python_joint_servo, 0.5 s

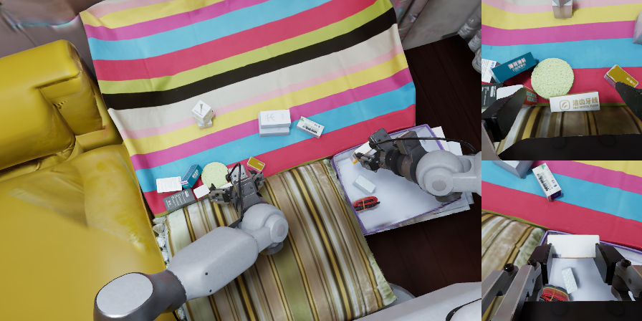R joints 3 29 -72 118 103 -18 46, 444 -162 106, 48 14 -86, 28 -96 0, 45. L joints -8 -43 83 -109 -110 -6 -61, 492 196 74, 58 9 -81, 7 -100 -6, 100. Camera 196 259 1363, 25 -8 -97, -32 -95 0
right.servo_j([0.058, 0.501, -1.253, 2.060, 1.802, -0.316, 0.799])
right.gripper.move(0.045)
left.servo_j([-0.134, -0.749, 1.440, -1.900, -1.917, -0.101, -1.059])
left.gripper.move(0.100)

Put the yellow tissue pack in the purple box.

right.servo_j([0.055, 0.493, -1.257, 2.061, 1.798, -0.315, 0.796])
right.gripper.move(0.039)
left.servo_j([-0.054, -0.779, 1.413, -1.938, -1.895, -0.179, -1.168])
